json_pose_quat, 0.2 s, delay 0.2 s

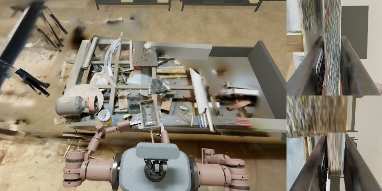R 423 -80 71, 98 18 1, -1 0 100, 12. L 432 107 70, 31 -95 0, 0 0 100, 12. Camera -89 38 1318, 54 3 -84, 4 -100 -1
{"right": {"position": [0.423, -0.080, 0.071], "rotation": [0.455, 0.450, 0.541, 0.545], "gripper": 0.012}, "left": {"position": [0.432, 0.107, 0.070], "rotation": [0.697, 0.700, 0.108, 0.111], "gripper": 0.012}}

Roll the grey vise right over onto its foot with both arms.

{"right": {"position": [0.423, -0.084, 0.069], "rotation": [0.431, 0.473, 0.524, 0.562], "gripper": 0.000}, "left": {"position": [0.432, 0.103, 0.080], "rotation": [0.668, 0.728, 0.108, 0.109], "gripper": 0.007}}
